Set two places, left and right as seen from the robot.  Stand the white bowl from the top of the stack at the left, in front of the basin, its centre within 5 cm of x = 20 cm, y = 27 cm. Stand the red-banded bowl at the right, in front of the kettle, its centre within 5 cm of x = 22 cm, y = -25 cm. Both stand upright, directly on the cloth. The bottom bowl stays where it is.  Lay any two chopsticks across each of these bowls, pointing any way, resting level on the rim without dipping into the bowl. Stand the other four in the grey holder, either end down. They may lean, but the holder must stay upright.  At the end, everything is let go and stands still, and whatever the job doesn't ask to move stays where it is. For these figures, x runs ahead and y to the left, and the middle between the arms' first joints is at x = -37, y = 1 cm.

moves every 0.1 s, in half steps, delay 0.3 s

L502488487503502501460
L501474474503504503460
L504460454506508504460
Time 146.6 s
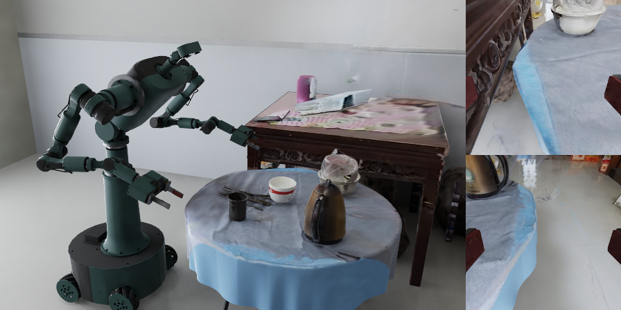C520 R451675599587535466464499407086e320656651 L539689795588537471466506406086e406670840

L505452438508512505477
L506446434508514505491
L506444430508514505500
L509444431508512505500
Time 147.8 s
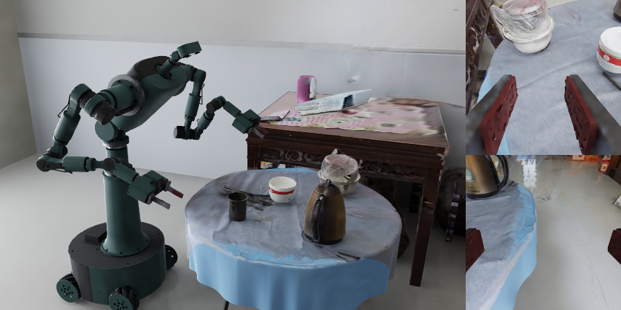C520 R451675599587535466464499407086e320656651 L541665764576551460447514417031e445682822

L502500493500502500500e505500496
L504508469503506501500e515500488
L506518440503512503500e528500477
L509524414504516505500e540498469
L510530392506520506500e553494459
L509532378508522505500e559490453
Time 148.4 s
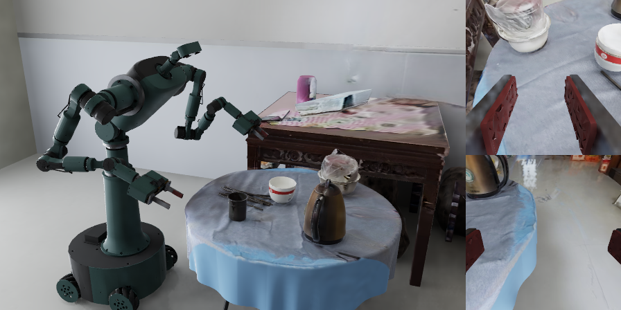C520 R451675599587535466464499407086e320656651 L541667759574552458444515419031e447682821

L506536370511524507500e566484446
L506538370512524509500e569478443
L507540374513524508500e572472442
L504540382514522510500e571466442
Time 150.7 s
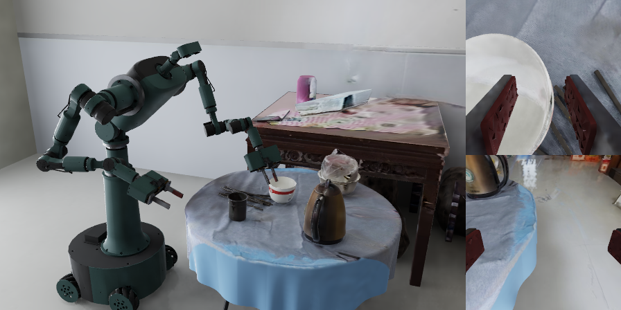C520 R451675599587535466464499407086e320656651 L545696689536581454411516458030e489660785

L497506499
L500508500
L500508500e476506485
L498506501e470506481
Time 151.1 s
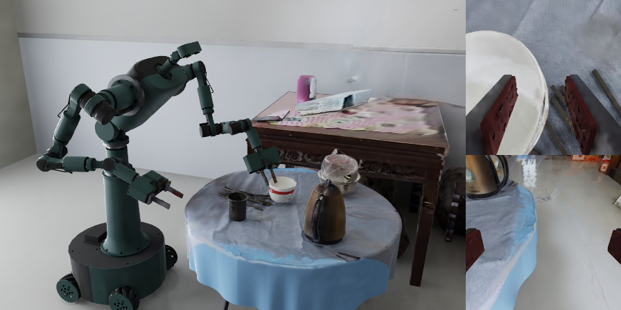C520 R451675599587535466464499407086e320656651 L544697688536581454411516458030e483662782

L496508499
L500508500
L500508500
L500506500e481502488
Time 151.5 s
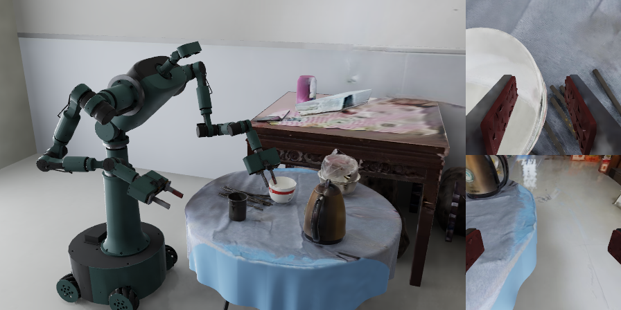C520 R451675599587535466464499407086e320656651 L544699688536581454411516458030e480663780

L500506500e477502485
L497508497
L500504500
L500500500
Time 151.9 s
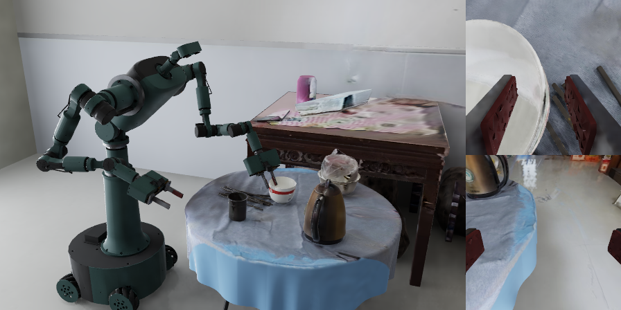C520 R451675599587535466464499407086e320656651 L544700689536581454411516458030e478663779

Le493500492
hold
hold
hold
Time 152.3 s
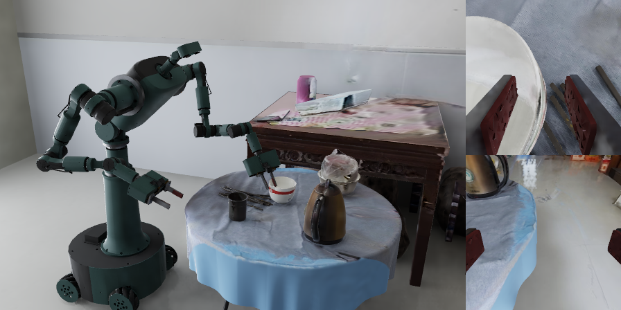C520 R451675599587535466464499407086e320656651 L544701689536581454411516458030e477664779

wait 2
L500500500501502502469
L500500500500502500469
L501500502500500500485
L500500500500500500495
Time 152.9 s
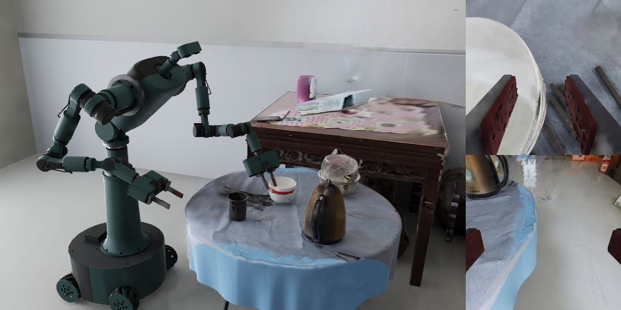C520 R451675599587535466464499407086e320656651 L544701688536581454411516458023e476664778

L500500500500500500495
L500500500500500500495
hold
hold
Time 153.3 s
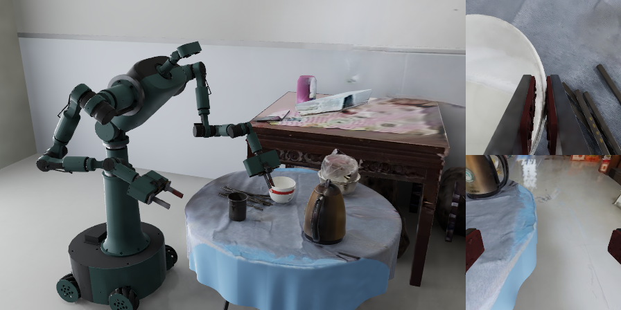C520 R451675599587535466464499407086e320656651 L544701689536582455411516458005e476664778

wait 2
L501476502
L501452502
L508434529500490500495
L516422556500480500495
L520430572500474500495e480500486
L522438577500472500495e477500485
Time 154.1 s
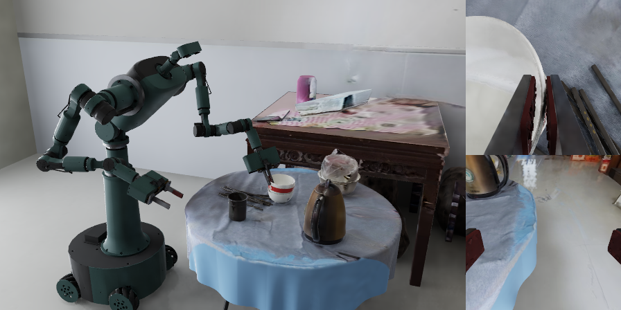C520 R451675599587535466464499407086e320656651 L544695691536582456411515457005e476663777

L516450569500476500495
L514458557499480498495
L508476529500490500495
L504494505
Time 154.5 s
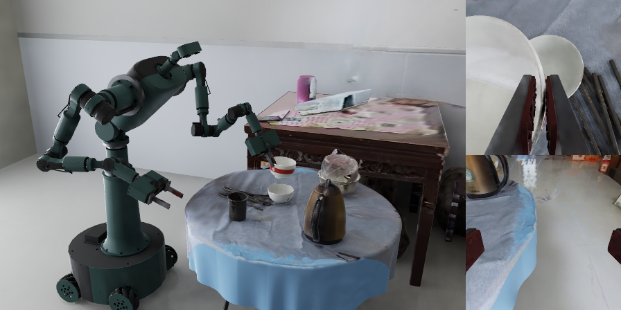C520 R451675599587535466464499407086e320656651 L548681706543582463421515441005e474663775

hold
hold
hold
L510536522502490499495e490518521
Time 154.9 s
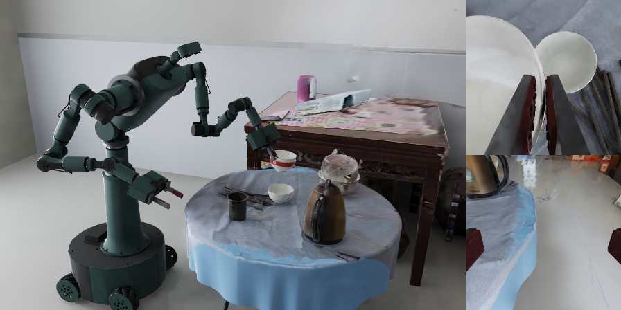C520 R451675599587535466464499407086e320656651 L549677711545583466425515435005e474663776

L527618575504468499495e472550563
L528674618508458497495e455568597
L511642600508472497495e460552583
L499562545504490501495e481520537
L498510507
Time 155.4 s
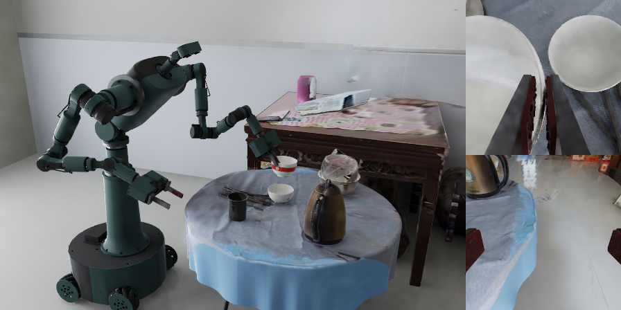C520 R451675599587535466464499407086e320656651 L554692721552582475437516424005e471668782

hold
hold
hold
R500500500500500500460 L500504500
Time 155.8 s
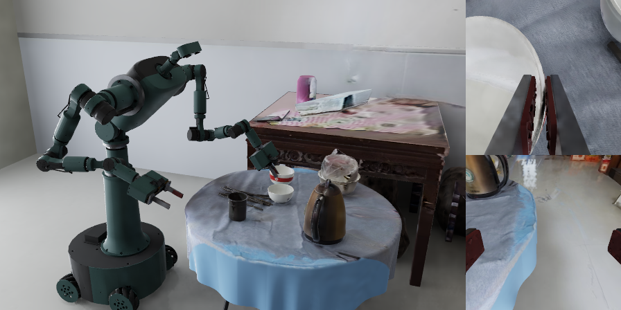C520 R451675599587535466464499407086e320656651 L554705730553583482443519420005e467674791

R500500500500500500460 L502506499
R500500500500500500460 L500506500
R500500500500500500477e489494470 L500508500
R500500500500500500490e486494462 L500508500
L500508500
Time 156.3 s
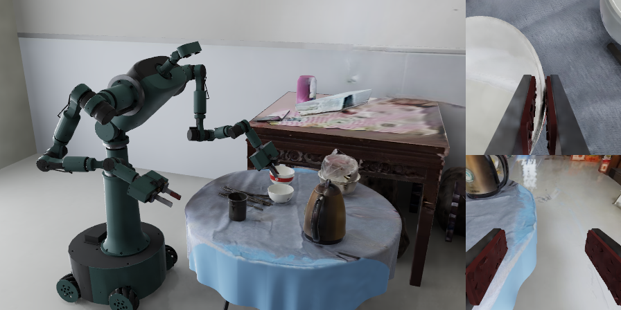C520 R451675599587535466464499407047e320656651 L554705730554582481443519420005e467674791

L500508500501500497495
L501508502
Re490494474 L499508503
Re491496476 L498508501
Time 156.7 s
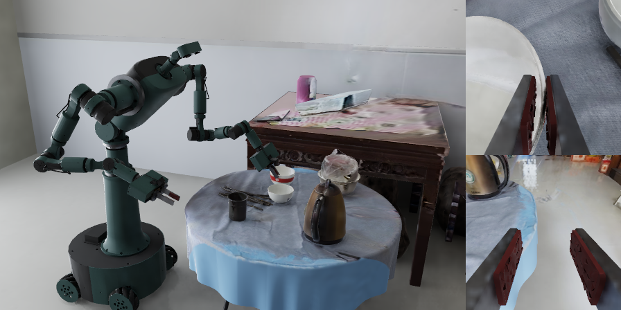C520 R451674599587535466464499407032e319656647 L555706729554582481443519420005e467674791

L498508501
L499504503
L499504503
L499504503
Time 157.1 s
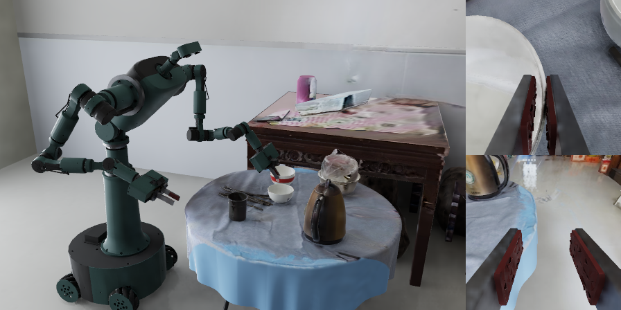C520 R451674599588534466464499407031e318655645 L555706729556581481443520420005e466674792

L499504503
L498504501
L499504503
L499504503
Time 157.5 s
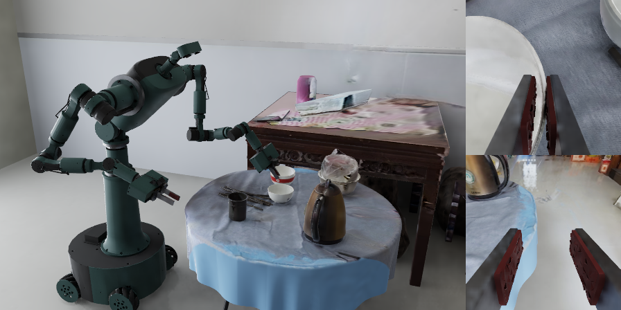C520 R451674599588534466464499407031e318655645 L555707729556581481443520420005e466674792

L499504503
L499504503501498502533
L499504503501498502533
L498500501500500500521
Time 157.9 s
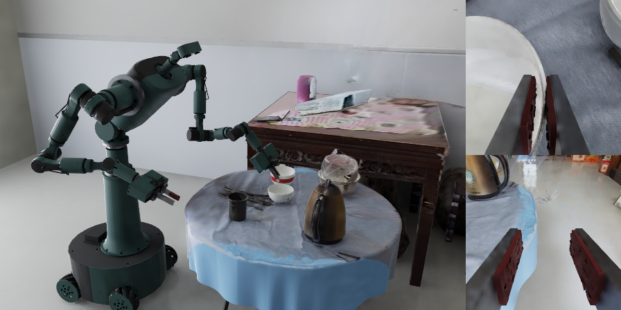C520 R451674599588534466464499407031e318655644 L555707729556581481443520420005e466674792

hold
hold
hold
hold
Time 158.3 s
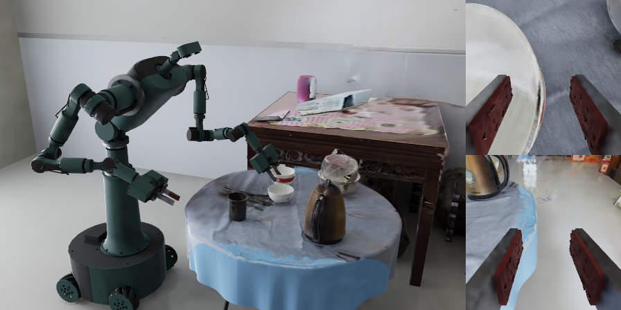C520 R451674599588534466464499407031e318655644 L555708730555582482444520420038e466674792

L498484501501500502500
L496468501
L476456487502500506500
L458450477502502510500
L459456475499502509500
L465468479498502507500
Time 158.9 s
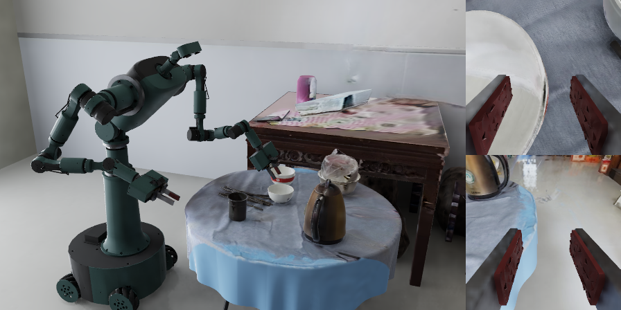C520 R451674599588534466464499407031e318655644 L553704730553583483443520420038e466673790

L481484488
L497496497
hold
hold
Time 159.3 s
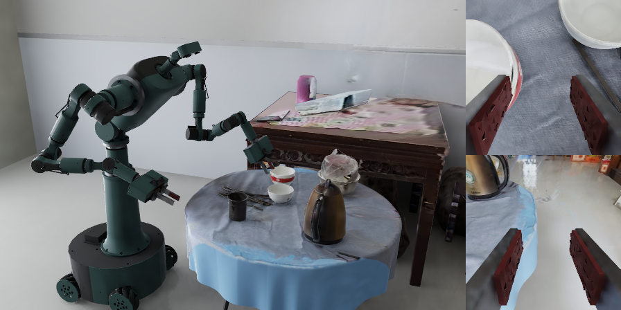C520 R451674599588535466464499407031e318655644 L545696726548586482441516421038e466671784

Re499500498
R499500498e498498490
R501500496500496500500e494496479
R502500495500494500500e492494467
R504498492499494498500e490492455
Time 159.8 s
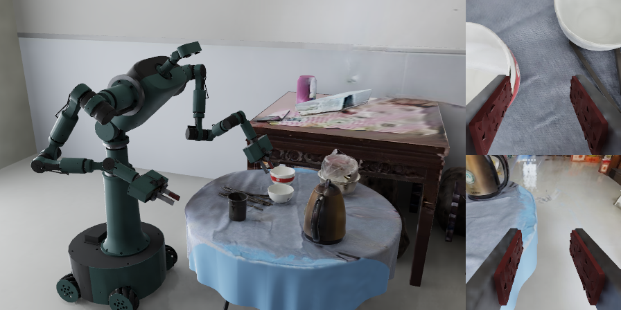C520 R451674599588534466464499407031e317655643 L545696725548586482441516421038e466671784

R504498492499492498500e488488445
R505498490500490500500e489484434
R503498486500488500500e490480427
R505498483500486500500e490472421
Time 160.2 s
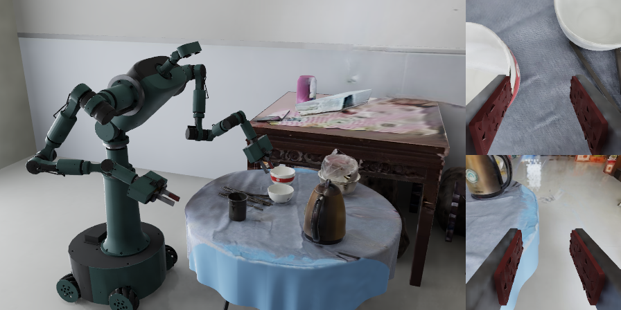C520 R452675598589535469467499406031e316654638 L545696725548586482441516421038e466671784

R505496483501486502500e494466413
R506494483501486504500e498460407
R508492480501486504500e503452403
R507490478501486504500e506442400
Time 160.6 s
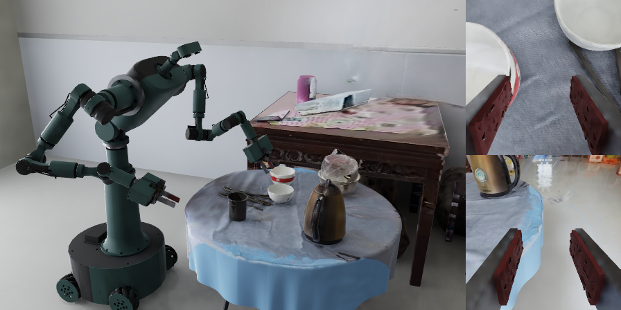C520 R453674595591535478477500403031e314648620 L545696725548586482441516421038e466671784

R508486476502484506500e512432400
R510484475501484508500e519424401
R512482474502484510500e527416405
R514478474502484512500e535408409
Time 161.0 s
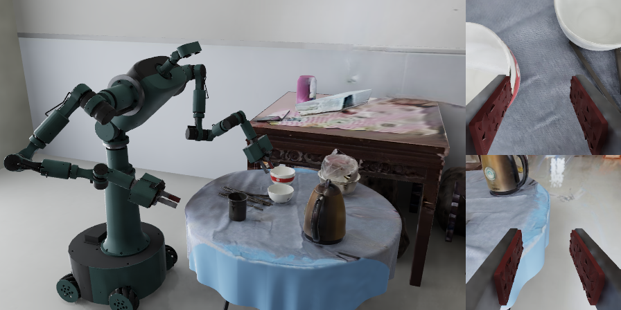C520 R454672591592538489487502401031e315637599 L545696725548586482441516421038e466671784

R516472475502486512500e541398415
R519468476502488512500e549392425
R522466477499488515500e556386433
R524464483500488517500e565380444
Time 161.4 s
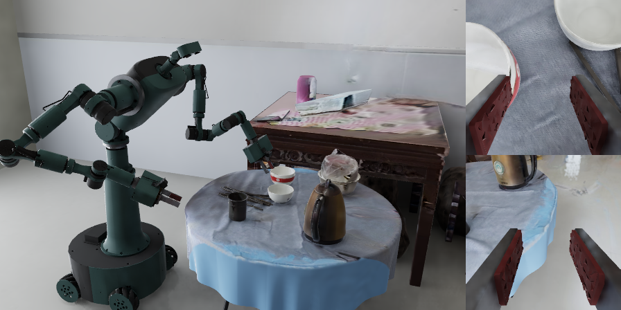C520 R457668585589545501498504400031e321618580 L545696725548586482441516421038e466671784

R527460486502490516500e570378458
R528456490498490518500e575378471
R532454495496492518500e577376485
R534454500496494518500e580380498
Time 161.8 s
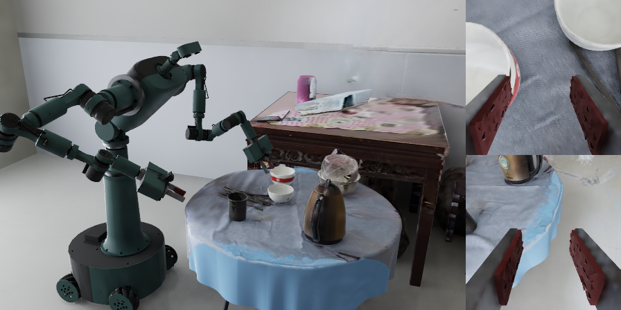C520 R462661581584554509506507400031e333594566 L545696725548586482441516421038e466671784

R533456509498496518500e583384512
R535454515498496518500e582388526
R535454521496498518500e586392537
R536456528494500519500e584400548
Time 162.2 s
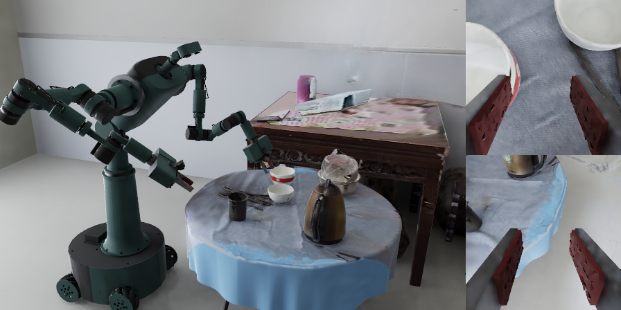C520 R469651580575565512510507401031e350568564 L545696725548586482441516421038e466671784

R535460532494500517500e580410556
R535466538493500515500e579418565
R532470542494502517500e575426573
R529474545493502515500e569434577
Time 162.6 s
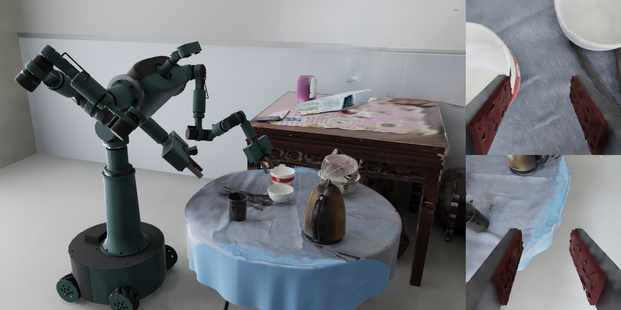C520 R476641585566575511509507401031e368546572 L545696725548586482441516421038e466671784

R526478548492502513500e563444579
R524482549492504513500e557452581
R522486548491502512500e553460581
R517490547491502512500e546468579
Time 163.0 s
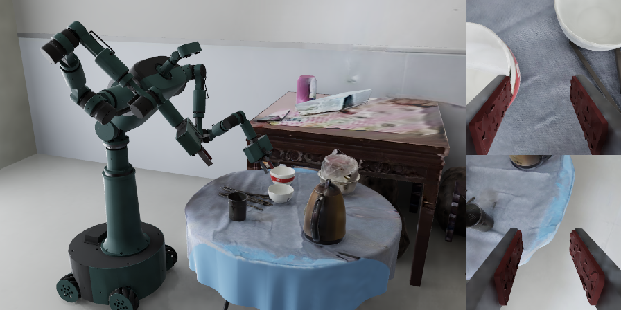C520 R483635595557582507507504400031e383531587 L545696725548586482441516421038e466671784

R515494546493504511500e540476575
R511496543493502509500e536480570
R507500538492504507500e530486564
R508502533494504506500e525490557
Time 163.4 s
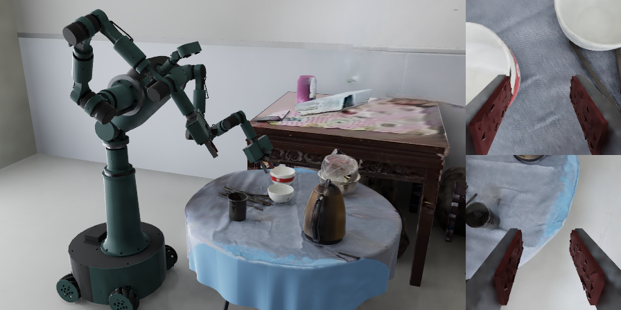C520 R487632605549587501504500400031e394523604 L545696725548586482441516421038e466671784

R506502528496502506500e522494548
R504502522495502504500e516496537
R502502516e510498526
R501502508e506498517
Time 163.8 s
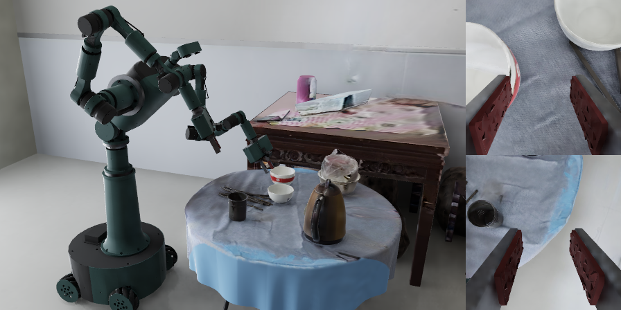C520 R489631612545589497502496400031e400520616 L545696725548586482441516421038e466671784

Re505500507
hold
hold
hold
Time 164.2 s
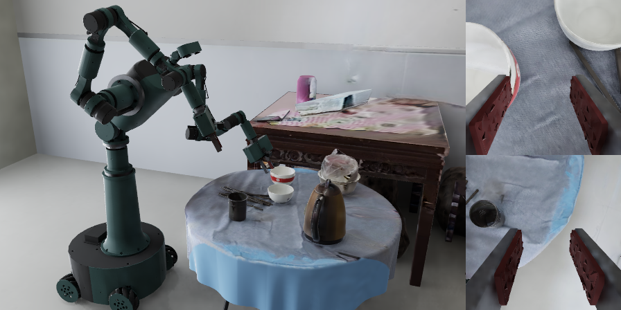C520 R490631616543590495501494400031e402519621 L545696725548586482441516421038e466671784

hold
R505504496499504503500e511502507
R522514484499508503500e532510512
R545528467496512501500e559520515
R565544457492518501500e584534521
R582560457492518501500e604550528
R596572465491516499500e614568537
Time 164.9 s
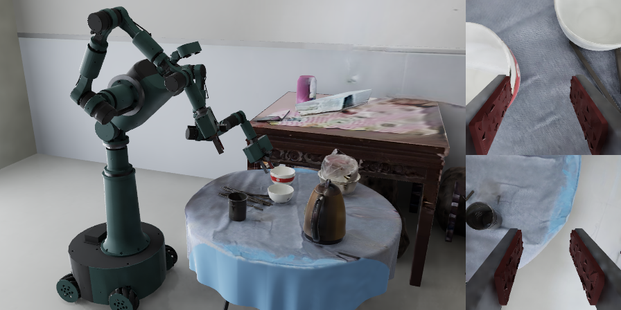C520 R493634613542590492497493400031e407521624 L545696725548586482441516421038e466671784

R609584484490514497500e618588544
R617598513492510495500e615606552
R618610551497504491500e604620558
R615618594503498490500e586628562
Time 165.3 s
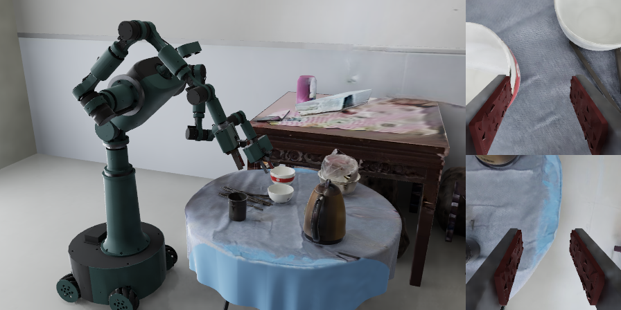C520 R513647605541589481483487402031e429534630 L545696725548586482441516421038e466671784

R604620633509494488500e569632566
R585620669513490489500e549630570
R563612696520488491500e531620567
R542596704523486492500e514608563
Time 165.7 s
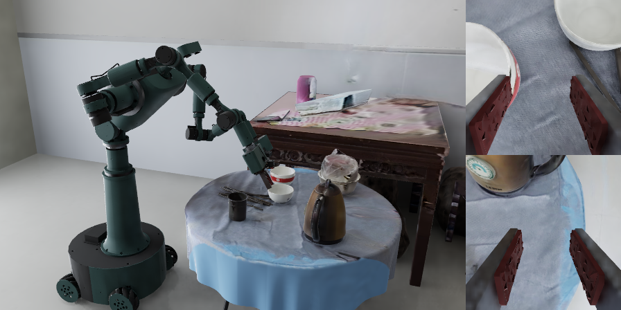C520 R539670618548585479479488403031e449559643 L545696725548586482441516421038e466671784

R519578698525488493500e504590558
R503556673523490494500e496570548
R495536634518494496500e494550536
R495520580510496498500e495528521
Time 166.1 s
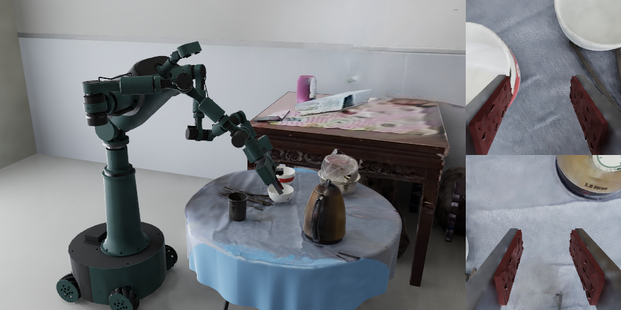C520 R551692659555584496487504401031e456583656 L545696725548586482441516421038e466671784

R498508529e498512507
R499502504
hold
hold
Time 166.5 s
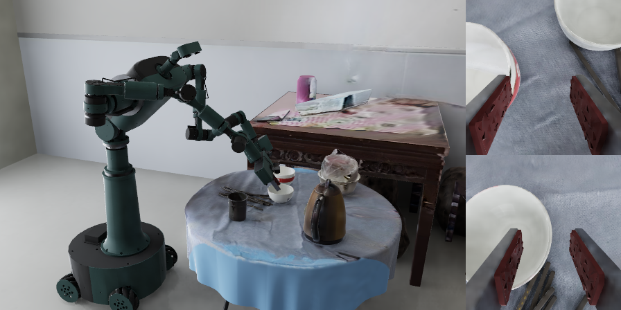C520 R551699683557582508491515402031e455592663 L545696725548586482441516421038e466671784

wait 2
L507504508506506504500
L514510516510512509500
L516508515507510508500
L516508515507510508500
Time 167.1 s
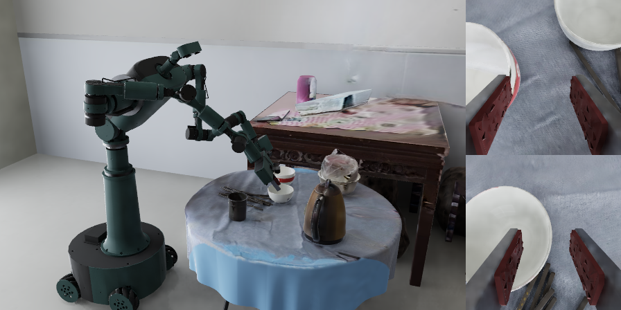C520 R551699683557582508491515401031e455593663 L545696726547586482440516422038e466671784

L516508515510512509500
L517508517510512509500
L514508516508510510500
L510510509504506505500e508492493
